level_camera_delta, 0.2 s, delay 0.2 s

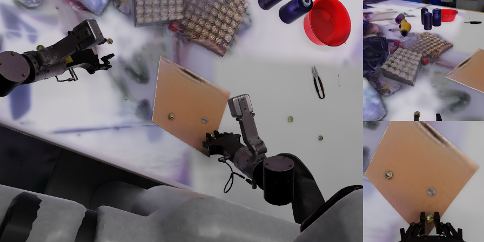R 378 824 62, -12 91 40, 95 0 30, 16. L 98 825 261, 75 51 41, 47 2 -88, 32. Camera 867, 33 94 11, 94 -33 0

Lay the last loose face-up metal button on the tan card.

R492502507503504501494 L490504507502496494501
